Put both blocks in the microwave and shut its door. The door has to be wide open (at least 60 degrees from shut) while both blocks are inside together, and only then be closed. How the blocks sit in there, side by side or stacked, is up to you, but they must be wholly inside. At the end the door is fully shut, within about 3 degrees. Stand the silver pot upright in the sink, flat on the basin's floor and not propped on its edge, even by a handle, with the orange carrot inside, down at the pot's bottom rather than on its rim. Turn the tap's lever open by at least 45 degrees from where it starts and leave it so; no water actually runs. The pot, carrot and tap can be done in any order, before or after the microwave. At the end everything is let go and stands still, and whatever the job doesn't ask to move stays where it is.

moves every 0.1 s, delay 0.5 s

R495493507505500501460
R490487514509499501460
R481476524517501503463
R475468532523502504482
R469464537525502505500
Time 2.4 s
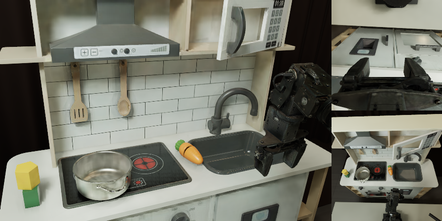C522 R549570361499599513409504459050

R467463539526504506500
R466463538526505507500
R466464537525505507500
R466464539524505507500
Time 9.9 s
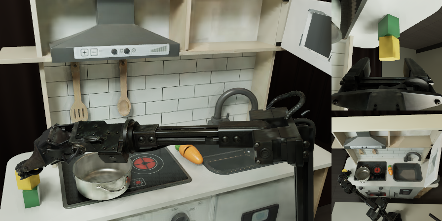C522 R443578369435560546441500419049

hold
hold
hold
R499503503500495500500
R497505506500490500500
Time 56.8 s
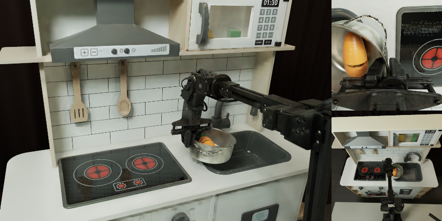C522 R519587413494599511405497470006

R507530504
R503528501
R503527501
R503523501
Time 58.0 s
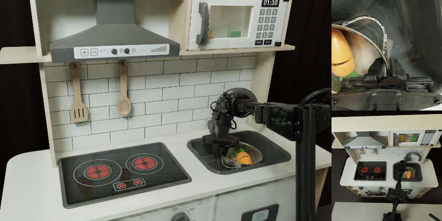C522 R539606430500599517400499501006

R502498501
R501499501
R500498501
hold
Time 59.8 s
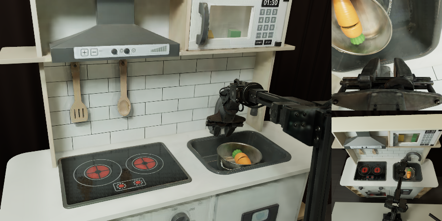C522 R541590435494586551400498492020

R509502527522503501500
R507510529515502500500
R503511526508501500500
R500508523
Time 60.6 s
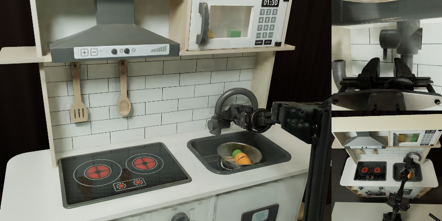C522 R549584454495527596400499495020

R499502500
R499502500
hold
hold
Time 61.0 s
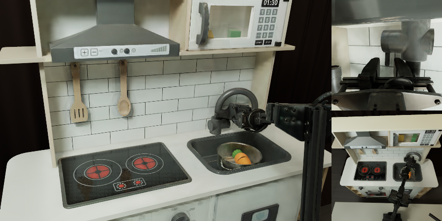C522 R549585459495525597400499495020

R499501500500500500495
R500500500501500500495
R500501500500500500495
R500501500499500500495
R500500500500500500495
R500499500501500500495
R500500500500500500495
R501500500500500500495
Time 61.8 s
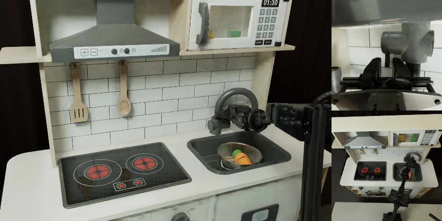C522 R549585459495526597400499495015

R500500500500500500495
R500500500500500500495
R500500500500500500495
R502501493501500500508
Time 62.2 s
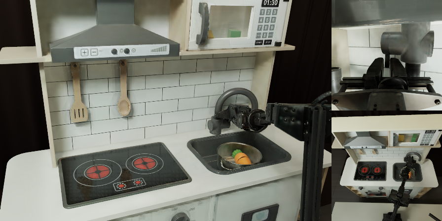C522 R549586459495526597400499495008

R504503487
R505506484502501500500
R507511482
R506515483500501498508
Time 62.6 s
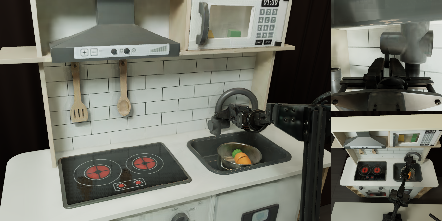C522 R549586459495526597400498495007

R506518485500501498500
R505519489
R504520492500501499500
R502513495
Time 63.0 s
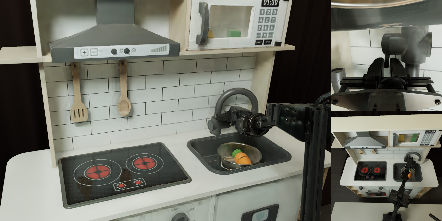C522 R550586457495520598400496496008

R502510497
R501506498
R501505497
R501505497
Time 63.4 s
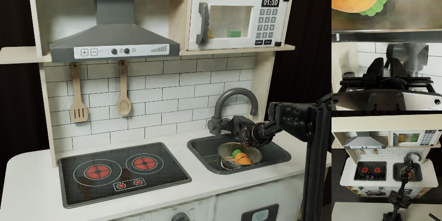C522 R551591452496518598400498497009

R501506498
R501505498
R501503499
R501502499
R500502499
hold
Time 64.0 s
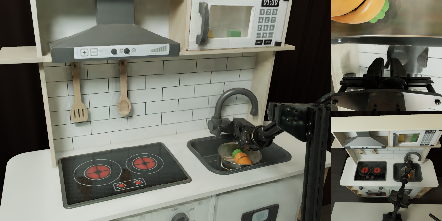C522 R551592451497516599400499497009

hold
hold
hold
R500500501500500501514
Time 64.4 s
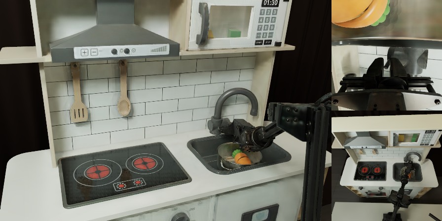C522 R551592451497517599400499497008

R500499500500500501513
R500498501500500500508
R500496501
R500497501
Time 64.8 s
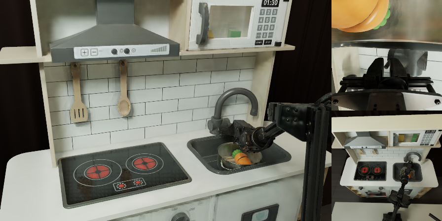C522 R551593451497517598400499497008

R500496501
R501494489
R502491476
R502478458502500500529
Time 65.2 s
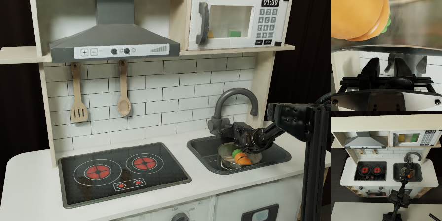C522 R552594450497519598400499497020

R503461447505500500529
R503450444507500500517
R503446446508501501500
R502456460507501500500
R501466470506500500500
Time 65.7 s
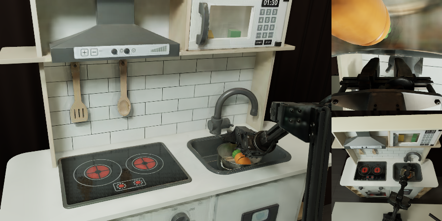C522 R552595444497523597400499497027

R500482485504500500500
R500493494
hold
hold
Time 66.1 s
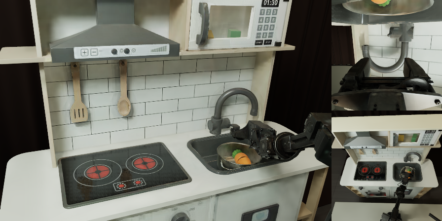C522 R554580424498517599400499498049

hold
hold
hold
hold
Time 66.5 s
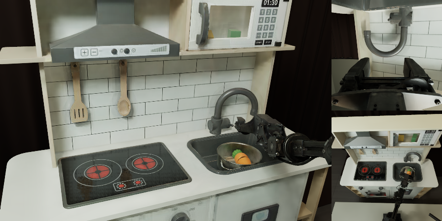C522 R554574418498514599400499498049

hold
hold
hold
hold
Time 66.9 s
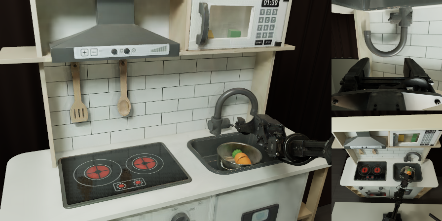C522 R554574418498514599400499498049

hold
hold
hold
hold
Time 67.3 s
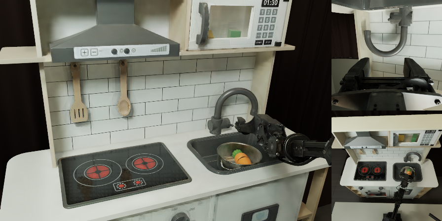C522 R554574418498513599400499498049

done
